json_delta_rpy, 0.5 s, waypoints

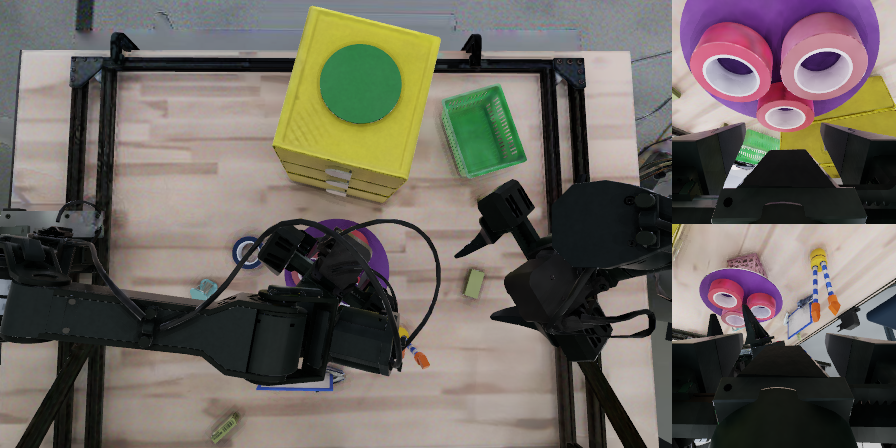R -34 -177 265, -29 53 -80, -87 -49 -1, 78. L -6 -18 153, 41 -31 -86, 58 82 -2, 72. Camera 1 3 699, 8 -2 -100, 0 -100 2

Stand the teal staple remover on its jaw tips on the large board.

{"right": {"grip": 1.00}, "left": {"position": {"x": -3.5, "y": 2.4, "z": 24.6}, "rotation": {"roll": 0.0, "pitch": 0.0, "yaw": 0.1}, "grip": 1.00}}
